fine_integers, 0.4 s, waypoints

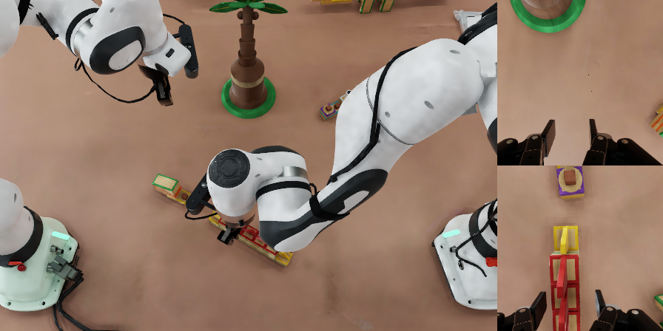R 34 31 64, 1 -2 -100, 86 -51 2, 60. L 339 214 164, 0 0 -100, -98 -21 0, 42. Camera -236 -6 1048, 40 2 -92, 0 -100 -2
3402,3096,6419,27153,15442,-6,5959,33851,21422,16353,24425,-19757,-42,4239

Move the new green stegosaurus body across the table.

3202,3719,4226,27351,15317,-52,5955,33849,21441,16384,24305,-19889,-8,4212
